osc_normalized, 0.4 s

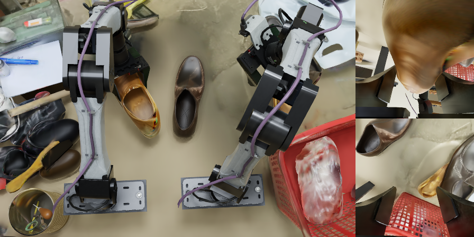R 310 -273 233, 25 36 -90, 70 -71 -9, 86. L 304 85 140, -40 -8 -91, 44 -89 -12, 77. Camera -80 -31 1245, 26 -1 -97, -5 -100 0

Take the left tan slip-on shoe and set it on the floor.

[0.109, -0.267, -0.090, 0.006, 0.033, -0.172, -1.00, 0.003, 0.105, -0.112, 0.029, 0.012, -0.225, 0.16]
